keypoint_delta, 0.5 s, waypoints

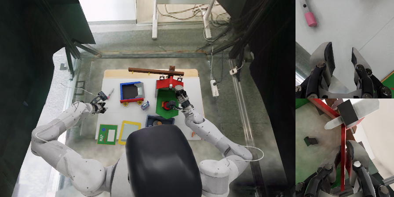R 178 1002 508, -45 -24 86, 43 -90 -3, 6. L -323 1192 435, 43 81 39, 70 -3 -71, 30. Camera 1239, -1 92 39, 100 1 0

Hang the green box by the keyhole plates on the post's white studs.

R501495502503491500498502500 L505492531487505520457503514
